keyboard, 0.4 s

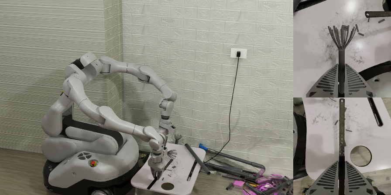R 63 1398 2059, 0 95 32, 85 17 -50, 16. L 103 1387 2374, -10 99 -8, -67 -12 -73, 16. Camera 1462, 0 38 92, 100 0 0

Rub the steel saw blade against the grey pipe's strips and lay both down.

R> a4 r13 w2 i10 e12 l6 x6 L> d19 r46 s11 k8 e2 l1 x16
